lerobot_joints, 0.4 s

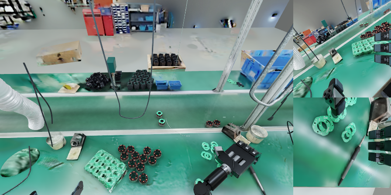R joints 95 -84 -108 -54 85 -97 -72, 396 -455 58, 5 -18 -98, 11 98 -18, 97, tips -113 -48 141, -146 -156 135, -122 -179 135, -95 -196 128. L joints -9 -65 -158 134 -116 -81 -17, 219 409 141, 89 29 -35, 30 -95 -3, 114, tips -111 41 144, -161 174 130, -136 197 130, -109 215 122. Torso joints 27. Base. Camera 41 2 816, 75 0 -66, 0 -100 0
{"right_j1.pos": 95.2, "right_j2.pos": -83.5, "right_j3.pos": -107.7, "right_j4.pos": -53.8, "right_j5.pos": 85.1, "right_j6.pos": -96.7, "right_j7.pos": -71.7, "right_grip.pos": 85, "right_thumb_x.pos": -113.1, "right_thumb_y.pos": -47.7, "right_thumb_z.pos": 141.2, "right_index_x.pos": -145.7, "right_index_y.pos": -155.8, "right_index_z.pos": 135.4, "right_middle_x.pos": -122.0, "right_middle_y.pos": -178.5, "right_middle_z.pos": 135.5, "right_ring_x.pos": -95.0, "right_ring_y.pos": -195.5, "right_ring_z.pos": 127.8, "left_j1.pos": -8.9, "left_j2.pos": -65.1, "left_j3.pos": -158.3, "left_j4.pos": 134.4, "left_j5.pos": -116.3, "left_j6.pos": -81.5, "left_j7.pos": -16.6, "left_grip.pos": 100, "left_thumb_x.pos": -111.4, "left_thumb_y.pos": 41.4, "left_thumb_z.pos": 144.2, "left_index_x.pos": -161.0, "left_index_y.pos": 174.4, "left_index_z.pos": 129.9, "left_middle_x.pos": -136.0, "left_middle_y.pos": 196.9, "left_middle_z.pos": 129.7, "left_ring_x.pos": -108.7, "left_ring_y.pos": 214.7, "left_ring_z.pos": 121.6, "t1.pos": 27.0, "forward.pos": 0.0, "left.pos": 0.0, "turn_left.pos": 0.0}

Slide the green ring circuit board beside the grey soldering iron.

{"right_j1.pos": 95.6, "right_j2.pos": -83.6, "right_j3.pos": -107.8, "right_j4.pos": -51.8, "right_j5.pos": 85.3, "right_j6.pos": -96.9, "right_j7.pos": -70.2, "right_grip.pos": 84, "right_thumb_x.pos": -113.0, "right_thumb_y.pos": -47.9, "right_thumb_z.pos": 141.1, "right_index_x.pos": -146.0, "right_index_y.pos": -156.2, "right_index_z.pos": 135.3, "right_middle_x.pos": -122.3, "right_middle_y.pos": -178.8, "right_middle_z.pos": 135.4, "right_ring_x.pos": -95.5, "right_ring_y.pos": -196.2, "right_ring_z.pos": 127.6, "left_j1.pos": -8.9, "left_j2.pos": -65.1, "left_j3.pos": -158.3, "left_j4.pos": 134.4, "left_j5.pos": -116.3, "left_j6.pos": -81.5, "left_j7.pos": -16.6, "left_grip.pos": 100, "left_thumb_x.pos": -111.6, "left_thumb_y.pos": 41.4, "left_thumb_z.pos": 144.1, "left_index_x.pos": -160.6, "left_index_y.pos": 174.0, "left_index_z.pos": 130.1, "left_middle_x.pos": -135.5, "left_middle_y.pos": 196.3, "left_middle_z.pos": 130.0, "left_ring_x.pos": -108.7, "left_ring_y.pos": 214.7, "left_ring_z.pos": 121.6, "t1.pos": 27.0, "forward.pos": 0.0, "left.pos": -0.1, "turn_left.pos": 0.0}
